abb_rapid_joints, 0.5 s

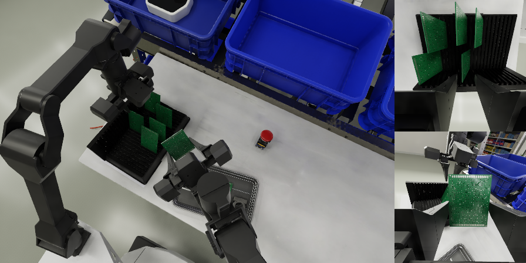R joints 52 100 54 28 -2 -13, 307 113 186, 56 77 -30, 83 -52 20, 57. L joints 5 120 108 -84 5 103, 378 309 132, -9 -10 -99, -99 14 8, 27. Camera 142 -1 770, 35 15 -92, 42 -91 1
T_ROB_R: MoveAbsJ [52.1,99.7,53.8,28.5,-1.9,-12.7], vmax, fine, tool0;
T_ROB_R: g_MoveTo 57.1;
T_ROB_L: MoveAbsJ [4.9,119.7,107.8,-84.1,5.4,103.1], vmax, fine, tool0;
T_ROB_L: g_MoveTo 27.3;

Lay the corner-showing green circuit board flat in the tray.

T_ROB_R: MoveAbsJ [53.8,108.1,67.2,0.1,3.5,8.9], vmax, fine, tool0;
T_ROB_R: g_MoveTo 50.5;
T_ROB_L: g_MoveTo 28.1;
